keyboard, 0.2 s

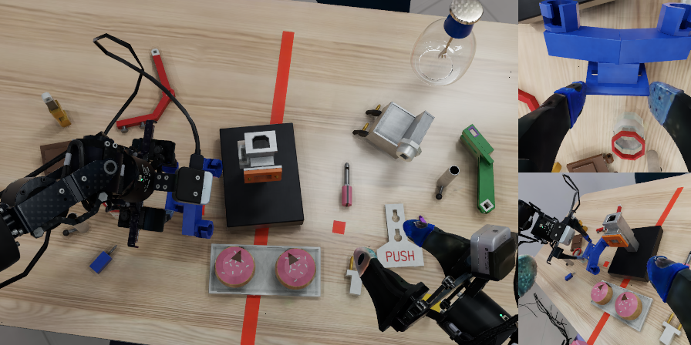R 139 652 145, -64 22 73, 70 57 44, 90. L -127 821 250, 29 95 15, -12 19 -97, 51. Camera 895, 0 95 32, 100 0 0

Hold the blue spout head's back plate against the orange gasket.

L> a9 s8 i2 e6 l5 x14
